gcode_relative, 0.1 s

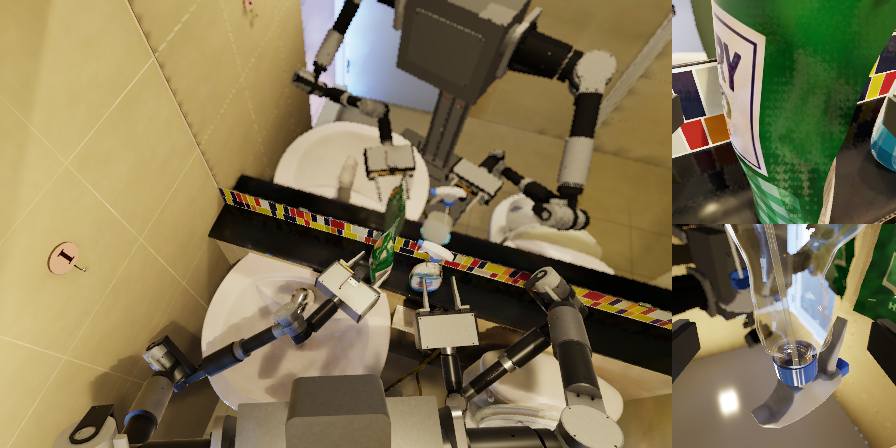R 393 -276 160, 98 4 21, -4 100 1, 69. L 467 -114 121, 70 -66 -25, -69 -73 -1, 82. Camera 29 -2 1153, 49 -1 -87, -4 -100 -1

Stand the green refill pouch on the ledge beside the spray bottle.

T1 G91 G1 X0.0 Y0.0 Z0.0 A0.0 B0.0 C0.0 S67.5
T2 G91 G1 X-11.4 Y10.0 Z4.0 A0.0 B0.0 C0.0 S82.0
